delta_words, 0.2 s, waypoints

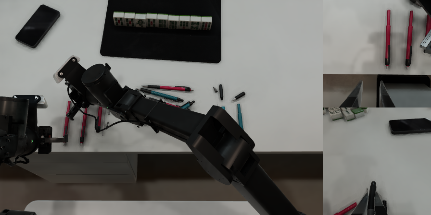R -236 794 381, -73 52 45, 53 1 85, 9. L -289 756 221, 0 94 34, 100 0 1, 22. Camera 850, 0 93 37, 100 0 0

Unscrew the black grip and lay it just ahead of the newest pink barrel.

R left 13 down 8 away 9 tipaway 1 cw 3 tipleft 1 close 9 L left 6 up 9 near 14 tipnear 4 open 1
